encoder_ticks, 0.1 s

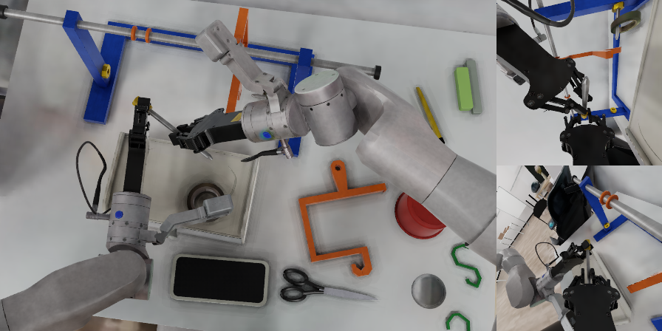R joints 69 19 -80 -82 99 46 6, 408 151 175, -4 80 -60, 76 -37 -54, 16. L joints -5 54 56 -122 46 63 17, 440 216 175, 100 5 3, 2 11 -99, 17. Camera 129 14 1100, 25 3 -97, 13 -99 0
2835,2270,1138,1113,3169,2575,2113,16,1987,2664,2690,664,2574,2766,2237,17

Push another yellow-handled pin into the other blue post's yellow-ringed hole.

2842,2292,1145,1096,3175,2583,2113,15,1987,2664,2690,664,2574,2766,2237,0
